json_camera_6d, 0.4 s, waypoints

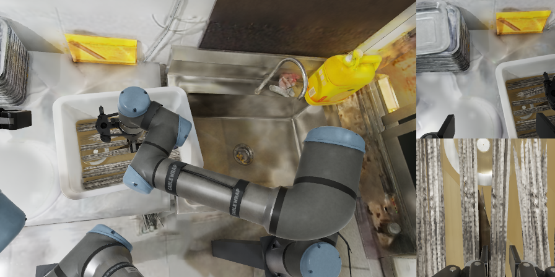R -268 6 932, -28 32 91, -23 -94 25, 26. L -392 -44 489, -30 -16 94, 95 1 30, 88. Camera 955, 28 -32 -91
{"right": {"position": [-0.268, 0.006, 0.932], "rotation": [-0.931, 0.137, -0.339, -0.231, -0.939, 0.255], "gripper": 0.026}, "left": {"position": [-0.392, -0.044, 0.489], "rotation": [0.057, -0.987, -0.153, 0.953, 0.008, 0.304], "gripper": 0.088}}

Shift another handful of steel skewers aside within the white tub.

{"right": {"position": [-0.268, 0.006, 0.934], "rotation": [-0.931, 0.137, -0.339, -0.232, -0.938, 0.257], "gripper": 0.000}, "left": {"position": [-0.392, -0.044, 0.489], "rotation": [0.057, -0.987, -0.153, 0.953, 0.008, 0.304], "gripper": 0.088}}
